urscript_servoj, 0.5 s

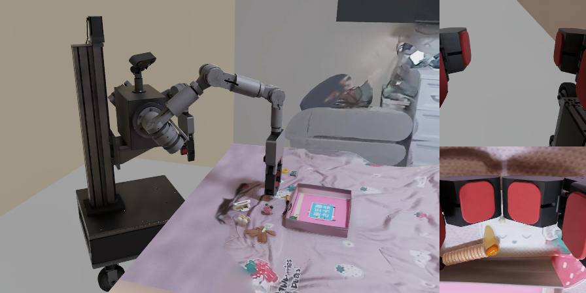R joints 38 85 -94 -57 -1 -71 37, 520 -562 -4, 0 -1 -100, 69 72 -1, 1. L joints -127 -57 131 -118 -53 116 -57, 465 425 -160, 2 -1 -100, -3 -100 1, 106. Torso joints 183. Base. Head -52 38. Camera -402 -2050 859, 38 86 -34, 91 -41 0
servoj([0.6673, 1.4771, -1.6482, -0.9932, -0.0091, -1.2454, 0.6392]) # right
rq_move(253) # right
servoj([-2.2101, -0.9984, 2.2833, -2.0527, -0.9331, 2.0317, -0.9990]) # left
rq_move(0) # left
set_torso([0.183])
set_base([0.000, 0.000, 0.0000])
set_head([-0.9081, 0.6621])

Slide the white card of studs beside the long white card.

servoj([0.5960, 1.5067, -1.6392, -0.8759, 0.0067, -1.2952, 0.7118]) # right
rq_move(255) # right
set_base([0.000, 0.000, 0.0003])
set_head([-0.9071, 0.6622])
